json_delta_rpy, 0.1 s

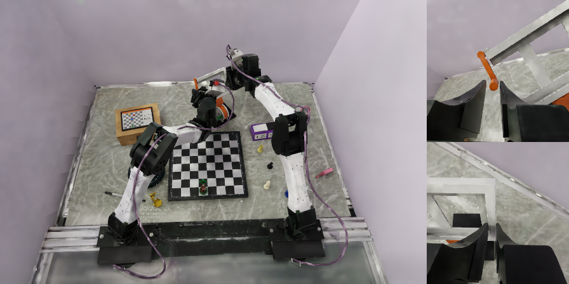R 628 -93 153, 72 48 -50, 54 -84 -3, 11. L 554 48 175, 98 17 3, 17 -87 -47, 21. Camera -173 22 953, 52 -4 -86, -4 -100 2

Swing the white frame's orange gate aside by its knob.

{"right": {"grip": 0.00}, "left": {"position": {"x": 0.9, "y": 3.3, "z": 2.0}, "rotation": {"roll": 1.4, "pitch": 1.1, "yaw": -1.2}}}
